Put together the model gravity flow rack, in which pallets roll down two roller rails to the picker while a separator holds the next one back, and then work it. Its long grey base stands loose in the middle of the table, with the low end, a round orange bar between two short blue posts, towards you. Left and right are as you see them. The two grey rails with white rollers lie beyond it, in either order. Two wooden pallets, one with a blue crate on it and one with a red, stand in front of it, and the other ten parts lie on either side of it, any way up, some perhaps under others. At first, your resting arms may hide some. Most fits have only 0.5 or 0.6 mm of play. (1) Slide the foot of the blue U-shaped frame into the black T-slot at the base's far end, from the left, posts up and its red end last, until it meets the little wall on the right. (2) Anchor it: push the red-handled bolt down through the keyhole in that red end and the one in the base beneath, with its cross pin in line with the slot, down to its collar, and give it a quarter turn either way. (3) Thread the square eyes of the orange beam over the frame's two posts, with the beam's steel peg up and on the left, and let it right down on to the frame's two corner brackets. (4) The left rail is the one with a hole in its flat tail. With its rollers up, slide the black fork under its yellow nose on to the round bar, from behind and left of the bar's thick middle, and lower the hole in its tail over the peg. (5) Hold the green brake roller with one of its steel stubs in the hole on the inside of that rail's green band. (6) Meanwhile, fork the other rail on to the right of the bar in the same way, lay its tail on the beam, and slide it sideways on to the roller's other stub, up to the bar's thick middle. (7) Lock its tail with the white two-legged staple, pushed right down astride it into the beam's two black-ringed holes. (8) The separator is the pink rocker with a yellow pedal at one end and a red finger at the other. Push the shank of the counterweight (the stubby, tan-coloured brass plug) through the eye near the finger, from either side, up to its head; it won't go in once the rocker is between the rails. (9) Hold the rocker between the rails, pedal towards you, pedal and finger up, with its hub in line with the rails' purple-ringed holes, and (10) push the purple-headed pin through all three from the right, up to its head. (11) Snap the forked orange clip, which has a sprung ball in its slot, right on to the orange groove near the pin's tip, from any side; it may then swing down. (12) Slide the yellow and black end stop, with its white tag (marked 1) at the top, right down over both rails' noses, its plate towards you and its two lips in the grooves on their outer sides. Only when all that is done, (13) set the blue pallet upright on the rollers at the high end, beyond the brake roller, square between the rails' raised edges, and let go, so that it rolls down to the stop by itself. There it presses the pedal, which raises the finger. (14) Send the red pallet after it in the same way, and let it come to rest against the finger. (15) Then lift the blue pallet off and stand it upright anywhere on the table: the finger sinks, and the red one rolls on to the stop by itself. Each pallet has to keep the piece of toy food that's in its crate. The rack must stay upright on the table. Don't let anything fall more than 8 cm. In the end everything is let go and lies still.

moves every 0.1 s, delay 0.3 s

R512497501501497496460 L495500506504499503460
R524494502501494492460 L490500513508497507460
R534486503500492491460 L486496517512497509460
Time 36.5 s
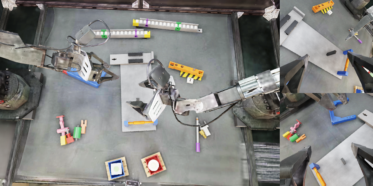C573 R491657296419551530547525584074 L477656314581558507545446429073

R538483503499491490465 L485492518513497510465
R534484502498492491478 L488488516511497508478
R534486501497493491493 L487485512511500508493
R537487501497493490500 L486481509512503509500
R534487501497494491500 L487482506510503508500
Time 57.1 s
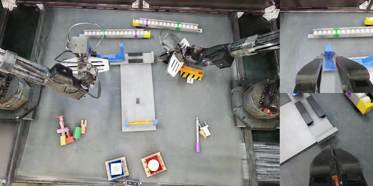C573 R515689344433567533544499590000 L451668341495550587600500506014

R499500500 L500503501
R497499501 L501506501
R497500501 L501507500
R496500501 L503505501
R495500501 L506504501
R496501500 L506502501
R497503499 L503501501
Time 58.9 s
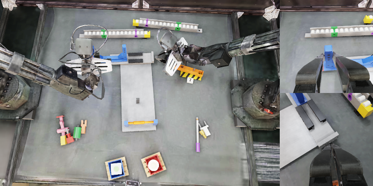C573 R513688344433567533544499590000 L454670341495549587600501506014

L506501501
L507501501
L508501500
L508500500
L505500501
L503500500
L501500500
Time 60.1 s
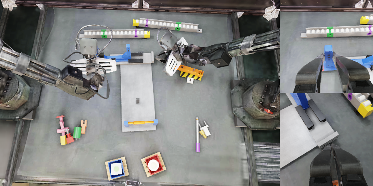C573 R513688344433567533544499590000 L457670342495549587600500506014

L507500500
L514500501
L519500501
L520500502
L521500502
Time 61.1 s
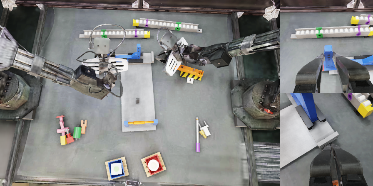C573 R513688344433567533544499590000 L468670343495549587600501506014

L513500501
L511499501
L510499501
L509499501
L506499500
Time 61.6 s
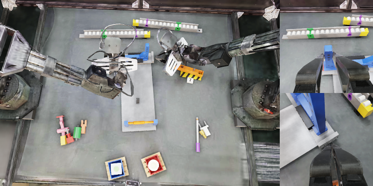C573 R513688344433567533544499590000 L475670343494549587600501506014

L507499500
L507499501
L507499501
L505499500
L505499500
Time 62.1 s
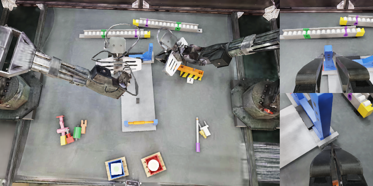C573 R513688344433567533544499590000 L478670343494549587600501506014

L505499500
L505499501
L504499501
L504499501
L504499501
L504499501
L504499501
L504499501
L504499501
L504499501
L504499501
L504499501
R507493497 L502499500500501499514
R514487494 L501499500500500500512
R519482491 L501499500500500500510
R520480490
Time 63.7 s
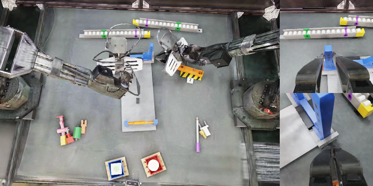C573 R513688344434567533544499590000 L479670343493549587600502507015

R514487494
R508494496
R504498498
R503499499
R502500499 L500496495
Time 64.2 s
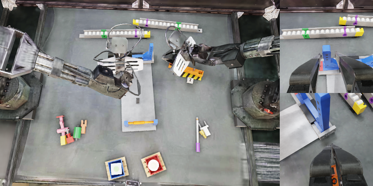C573 R519682342433567533544499590000 L479670343493549587600502507025

L500493489
L502490484
L503489481
L504488483
L503491489
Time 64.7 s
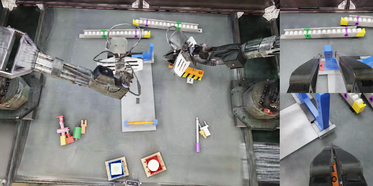C573 R520682341433567533544499590000 L479670342492549587600503508025

L503491491
L502490490
L503489489
L503490488
L503489489
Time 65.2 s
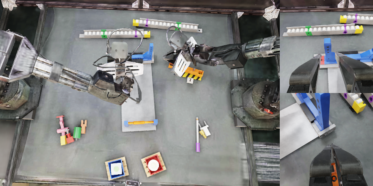C573 R520682341433567533544499590000 L479668338491549587600503508025

L502490491
L502492493
L502493495
L502494496
L502494496
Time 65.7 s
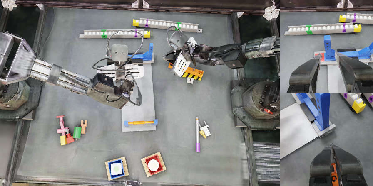C573 R520682341433567533544499590000 L479666335491549587600503508025

L501495497
L501498498
hold
hold
hold
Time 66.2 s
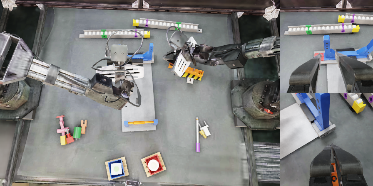C573 R520682341433567533544499590000 L479665334492549587600502508025

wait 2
L494502491495499498506
L487505481490498497506
L479508473485498496500
L474511468482497496500
L478510475486497497500
L477511475486496498500
L474513472484496498500
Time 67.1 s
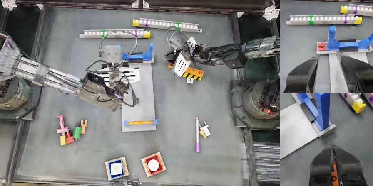C573 R520682341433567533544499590000 L475665327494561579600499509031

L478511476486497498500
L477512474486497497500
L474513472484496497500
L477512476487496498500
L476512474486496498500
